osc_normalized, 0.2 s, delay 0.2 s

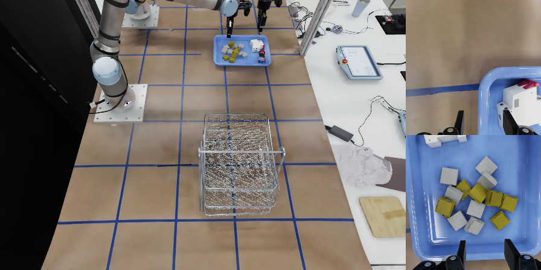R 570 -1 147, 0 0 -100, -6 -100 0, 47. L 776 139 75, -1 -26 -97, -2 -96 26, 47. Camera 430 -1127 988, 0 49 -87, 100 0 -1

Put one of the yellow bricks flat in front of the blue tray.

[0.030, 0.056, -0.041, 0.000, 0.000, -0.077, -0.03, 0.000, -0.022, -0.071, 0.000, 0.000, 0.000, 0.15]
